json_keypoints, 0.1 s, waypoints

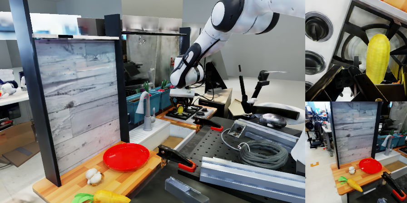R 612 -485 48, 10 -23 -97, 91 42 0, 51. Camera 107 522 440, 56 -78 -29, -81 -58 0
{"arm": {"points": [600.3, -457.2, 163.8, 579.9, -499.5, 47.7, 644.8, -469.8, 47.4]}}

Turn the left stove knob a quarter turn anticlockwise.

{"arm": {"points": [602.4, -456.8, 166.0, 582.4, -500.0, 50.3, 647.0, -470.9, 50.0]}}
